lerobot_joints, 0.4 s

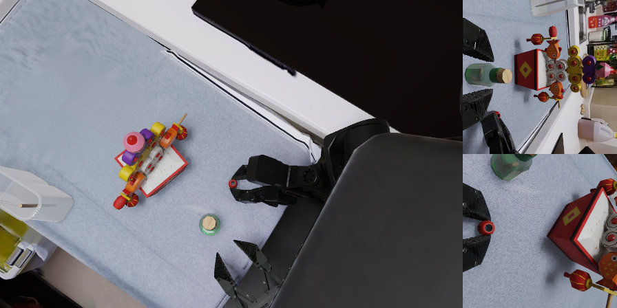R joints 32 -26 27 -122 -15 36 -16, 245 -94 20, 59 26 -76, 40 -92 0, 19. L joints 36 35 -50 -108 0 -16 39, 179 35 107, 88 -32 -36, -34 -94 0, 38. Camera 176 27 926, 12 -19 -97, -84 -55 0
{"right_j1.pos": 32.0, "right_j2.pos": -25.9, "right_j3.pos": 27.5, "right_j4.pos": -122.4, "right_j5.pos": -15.1, "right_j6.pos": 35.8, "right_j7.pos": -15.7, "right_grip.pos": 21, "left_j1.pos": 35.8, "left_j2.pos": 35.2, "left_j3.pos": -50.1, "left_j4.pos": -107.8, "left_j5.pos": 0.0, "left_j6.pos": -16.2, "left_j7.pos": 39.4, "left_grip.pos": 41}

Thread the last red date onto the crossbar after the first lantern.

{"right_j1.pos": 34.4, "right_j2.pos": -27.7, "right_j3.pos": 22.5, "right_j4.pos": -130.3, "right_j5.pos": -20.8, "right_j6.pos": 39.8, "right_j7.pos": -14.1, "right_grip.pos": 0, "left_j1.pos": 35.8, "left_j2.pos": 35.2, "left_j3.pos": -50.1, "left_j4.pos": -107.8, "left_j5.pos": 0.0, "left_j6.pos": -16.2, "left_j7.pos": 39.4, "left_grip.pos": 42}
